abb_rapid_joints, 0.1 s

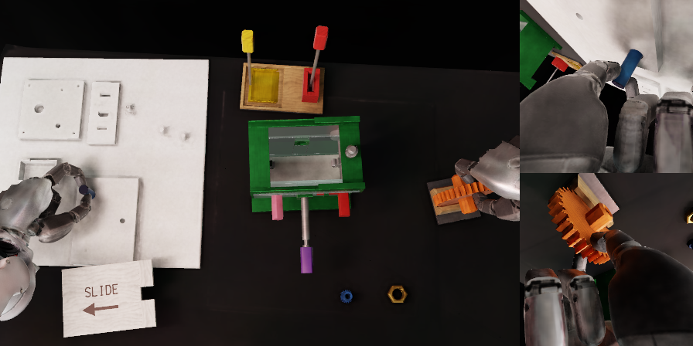R joints 110 -66 -45 99 -106 -1 1, 432 -289 98, 1 -1 -100, -94 -33 -1, 14, tips -40 -86 194, -37 -105 193, -20 -78 101, 0 -78 92, 18 -85 81. L joints 111 -63 -72 90 -46 -38 11, 441 343 49, 27 -54 -80, 88 47 -1, 13, tips -44 87 192, -42 108 192, -20 76 99, 0 77 93, 18 84 83. Camera 248 51 965, 24 0 -97, 0 -100 0
T_ROB_R: MoveAbsJ [109.7,-65.9,-45.0,99.1,-106.0,-1.0,1.4], vmax, fine, tool0;
T_ROB_R: g_MoveTo 14.2;
T_ROB_R: Set_thumb [-39.9,-86.1,194.3];
T_ROB_R: Set_index [-37.0,-104.5,193.5];
T_ROB_R: Set_middle [-19.9,-77.5,100.6];
T_ROB_R: Set_ring [-0.2,-77.9,92.3];
T_ROB_R: Set_little [18.2,-84.9,80.9];
T_ROB_L: MoveAbsJ [111.2,-63.5,-71.5,89.8,-45.6,-37.5,11.0], vmax, fine, tool0;
T_ROB_L: g_MoveTo 13.2;
T_ROB_L: Set_thumb [-43.7,86.6,191.8];
T_ROB_L: Set_index [-42.4,107.7,191.7];
T_ROB_L: Set_middle [-20.2,75.8,98.8];
T_ROB_L: Set_ring [-0.4,76.8,93.1];
T_ROB_L: Set_little [18.4,83.5,82.7];

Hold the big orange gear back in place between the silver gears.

T_ROB_R: MoveAbsJ [112.0,-67.4,-44.8,100.6,-106.1,1.2,2.1], vmax, fine, tool0;
T_ROB_R: g_MoveTo 1.1;
T_ROB_R: Set_index [-36.9,-104.4,193.4];
T_ROB_L: MoveAbsJ [109.5,-62.9,-70.8,88.9,-44.9,-38.0,11.6], vmax, fine, tool0;
T_ROB_L: g_MoveTo 0.0;
T_ROB_L: Set_index [-42.3,107.6,191.7];
